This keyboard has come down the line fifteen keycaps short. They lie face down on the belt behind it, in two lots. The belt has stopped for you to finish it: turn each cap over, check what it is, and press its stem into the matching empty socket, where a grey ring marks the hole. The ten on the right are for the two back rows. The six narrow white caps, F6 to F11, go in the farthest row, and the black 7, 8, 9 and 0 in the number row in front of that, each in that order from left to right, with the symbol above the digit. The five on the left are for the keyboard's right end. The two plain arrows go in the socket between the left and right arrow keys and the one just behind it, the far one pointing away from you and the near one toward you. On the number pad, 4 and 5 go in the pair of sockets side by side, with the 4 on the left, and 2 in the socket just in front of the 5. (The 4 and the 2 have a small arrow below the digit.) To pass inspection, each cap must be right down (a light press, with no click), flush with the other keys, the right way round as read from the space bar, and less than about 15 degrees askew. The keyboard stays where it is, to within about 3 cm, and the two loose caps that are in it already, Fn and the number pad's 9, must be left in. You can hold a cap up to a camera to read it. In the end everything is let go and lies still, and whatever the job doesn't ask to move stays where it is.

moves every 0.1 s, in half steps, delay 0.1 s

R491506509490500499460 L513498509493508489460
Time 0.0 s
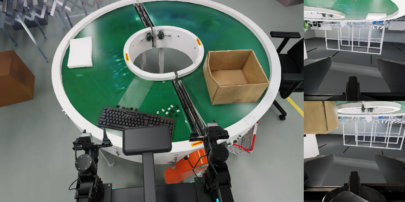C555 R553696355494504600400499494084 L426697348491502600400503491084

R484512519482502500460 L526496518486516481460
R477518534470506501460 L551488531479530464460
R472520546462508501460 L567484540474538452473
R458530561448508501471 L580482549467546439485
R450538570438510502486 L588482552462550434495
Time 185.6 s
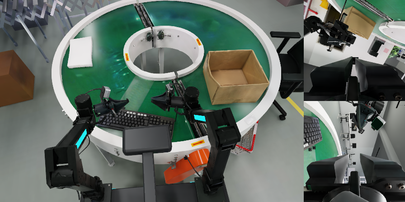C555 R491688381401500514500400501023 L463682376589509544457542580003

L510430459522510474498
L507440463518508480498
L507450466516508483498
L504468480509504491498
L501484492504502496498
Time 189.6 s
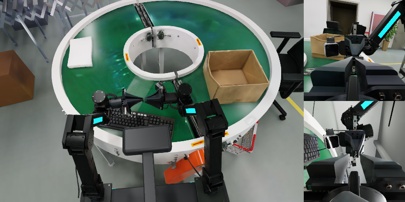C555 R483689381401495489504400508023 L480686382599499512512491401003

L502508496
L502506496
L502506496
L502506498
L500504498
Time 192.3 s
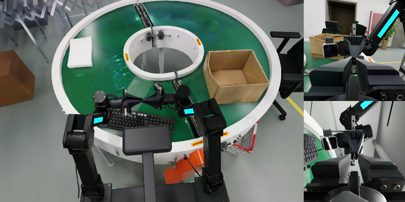C555 R481689380401493490506400508014 L481687381599499511511492401009

hold
hold
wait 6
R508502499 L486502501496498500500
R516506499498502498500 L472504502490496499500
R523516494495508493500 L465510507464488497500
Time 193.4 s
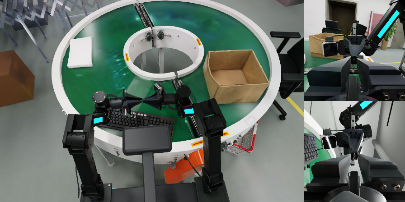C555 R482689380401493490506400507014 L480687381599499511511489401009

R525522488491512489500 L469514511440482493500
R523528486491518483500 L470520517419474489500
R525534488490520479500 L468526523409468488500
R525540486490520475500 L467530527405466488500
R526546484489520471500 L467534527403464487500
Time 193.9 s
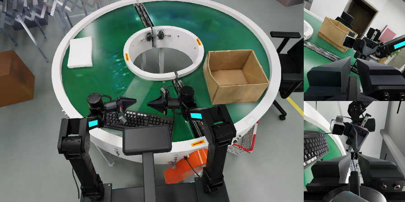C555 R488694378400504503496401515014 L472692385596504528524440424009

R526550480489520465500 L469536527403462485500
R528552478490520459500 L470538525403460485500
R530558477490518451500 L472540526403458485500
R531562473489516445500 L471536528405456486500
R531562473489512441500 L472538526407452486500
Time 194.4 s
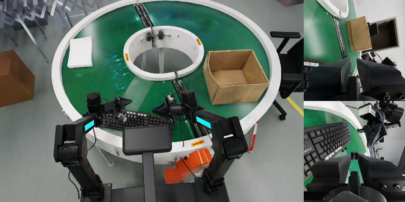C555 R494705374408536518469409526014 L465701391585524547530405495009

R531558473491510439500 L472540524409450486500
R530556475492504437500 L470540523411446488500
R530554475492500437500 L472542524411444490500
R530554477492496437500 L474546522412440492500
R530558475490494435500 L474548518414438492500
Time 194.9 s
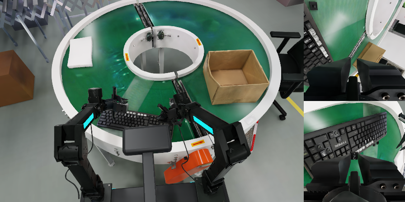C555 R500718369437576518431435533014 L458710397567553552509425566009

R528556478490490437500 L474548518418434497500
R528552478490486437500 L472548518420430499500
R526548482489484441500 L473550516423426505500
R524546484489484445500 L473552514425424509500
R521540486490486455500 L475552512430422514500
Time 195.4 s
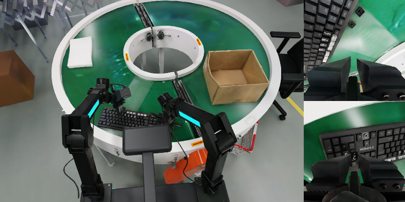C555 R504730365478597508406477527014 L451721402540583538464476590009

R519534488489486461500 L473554510432422518500
R513528493494492475500 L475554506440422525500
R510526495497496488500 L478556500443424531500
R509514495 L487548493457440528500
R506506497 L491542487470456521500
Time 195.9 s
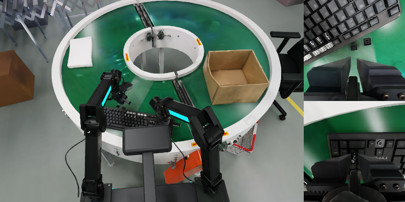C555 R506737364498600503402497520014 L447733406508599509420501560009

R506502497 L493522489485478513500
R506502497 L497508494493490505500
R506502497
R506502497
R504502496
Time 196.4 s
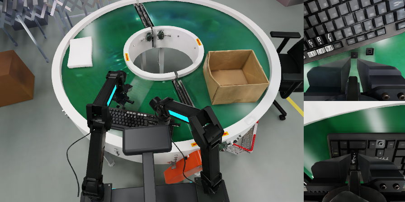C555 R507737364498600503402498520014 L446736405499600500412500548009

R504500496
hold
hold
hold
hold
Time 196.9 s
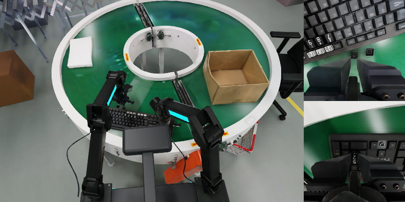C555 R507737364499600503402499520014 L446736405499600500412500548009

R500504500 L500506502
R500508500 L500514502
R498510502 L500518502
R498508504 L502518502
R498504504 L502514502
L500510502
R498504502 L500510502
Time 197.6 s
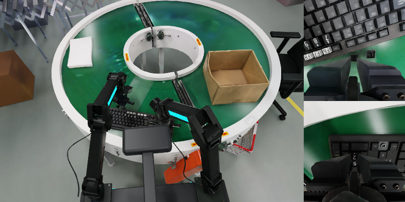C555 R507738364499600502402499520014 L446739405499600499412500548009

R498504502 L500510502
L500512500
R500502500 L500510500
R500504500 L500506500
R500506500 L500504502
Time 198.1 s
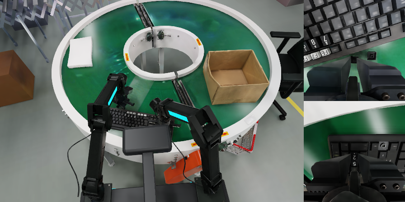C555 R507739364499600503402499520014 L446741405499600499412500548009

R500506502 L500504502
R500504500
hold
hold
hold
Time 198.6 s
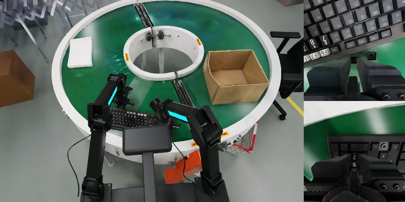C555 R507740364499600503402499520014 L446742405499600499412500548009

hold
hold
hold
R500502500500500500514 L500500498500500500491
R500502500500500500505 L500500498500500500491
hold
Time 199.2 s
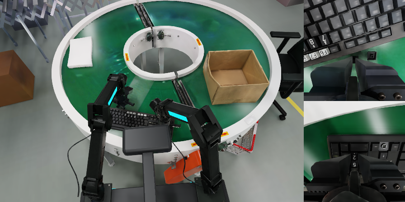C555 R507740364499600503402499520015 L446742405499600499412500548003

hold
hold
R500498500 L500494502
R498494502 L500486504
R498490502 L501470506
R498486502 L502460504
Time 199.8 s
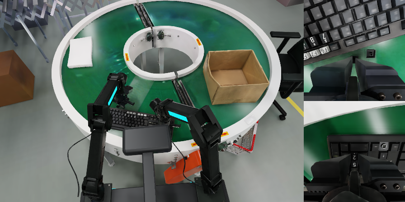C555 R507740364499600503402499520015 L446740406499600500412499548003

R498472502499502506500 L506438497514494479498
R498460502503504512500 L511424489528488460498
R491440505507506537500 L522392484546484436497
R485432507509508555500 L530374483557484423497
R476420516514510573506 L541370466558490415497
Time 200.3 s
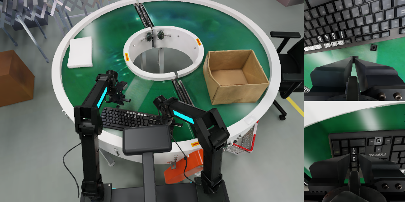C555 R507733364486599506404485524018 L448724400525595517410516542004

R466412523517508582506 L544370458558496413497
R459404530518502588500 L547366446558504411497
R457400534520498588500 L546362438558512411497
R455398534522494588500 L544364436553518420497
R455392536524490588500 L540370433550522430497
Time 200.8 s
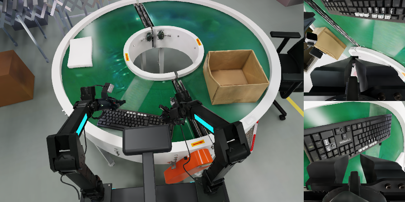C555 R502715370432571519434429525024 L456698386574545549433553552004

R457392536525486583500 L532388439543522446497
R461396535525484577500 L525400444538522457497
R465410529522482564500 L521412450533518467497
R472416524521482554500 L519420449529516472497
R478428516518484542500 L516432455524514478497
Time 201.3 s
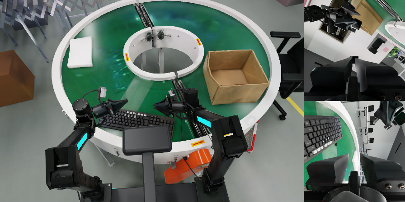C555 R494697379404519519483402509024 L463678373590499544464556574004

R485440511515486531500 L514446459520512484497
R492460503511490517500 L508466475513506491497
R494474497507494509500 L503482486506504497498
R497486494504496502500 L500492496
R497490494 L502494498
